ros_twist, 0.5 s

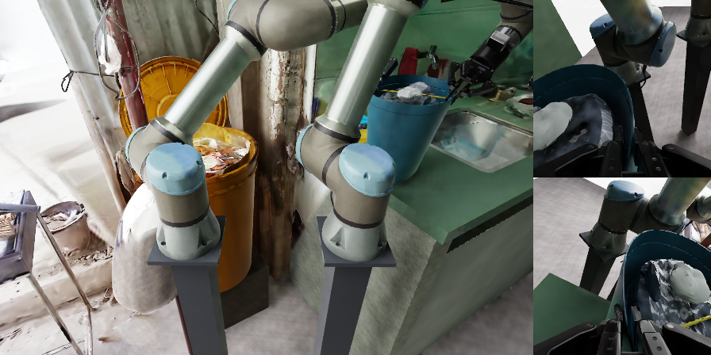R 296 -501 262, -38 65 -66, 64 70 32, 11. L 382 -306 262, -74 15 -65, 41 88 -26, 12. Camera -565 2 576, 83 1 -56, 1 -100 0

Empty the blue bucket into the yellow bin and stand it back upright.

right_twist: {linear: {x: 0.001, y: 0.058, z: 0.051}, angular: {x: -0.01, y: -0.01, z: 0.27}}
right_gripper: {position: 0.000}
left_twist: {linear: {x: -0.051, y: 0.081, z: 0.052}, angular: {x: -0.01, y: -0.01, z: 0.26}}
left_gripper: {position: 0.000}
